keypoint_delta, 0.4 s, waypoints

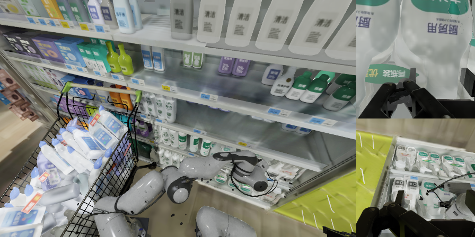R 577 680 56, 8 91 40, -98 0 18, 88. L 495 972 527, 24 54 81, -96 1 27, 68. Camera 1134, -1 73 68, 100 1 0

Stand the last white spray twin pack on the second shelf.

R500500500504500499495500501 L481476444498500499498501501
